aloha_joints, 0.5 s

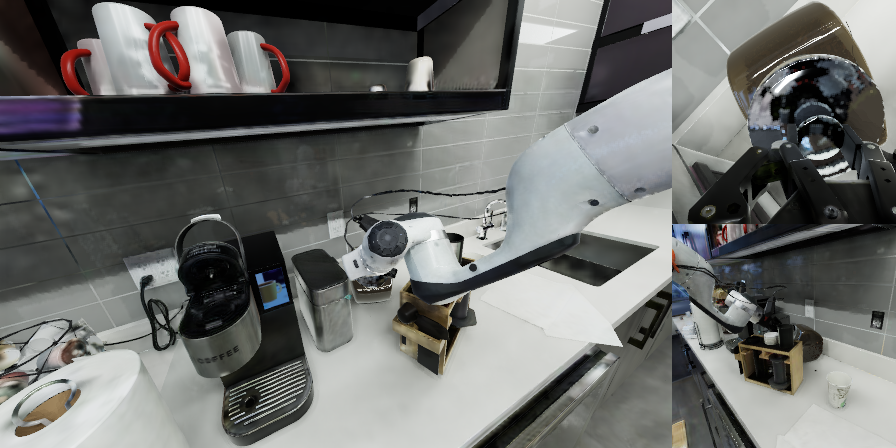R joints 40 18 -16 -108 -66 149 -53, 697 255 167, 72 -24 -65, -59 -71 -39, 42. Camera 147 519 550, 90 -26 -34, -31 -94 -11
[0.696, 0.322, -0.272, -1.886, -1.151, 2.592, -0.927, 0.47]

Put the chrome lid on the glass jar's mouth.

[0.691, 0.340, -0.273, -1.874, -1.151, 2.596, -0.929, 0.70]
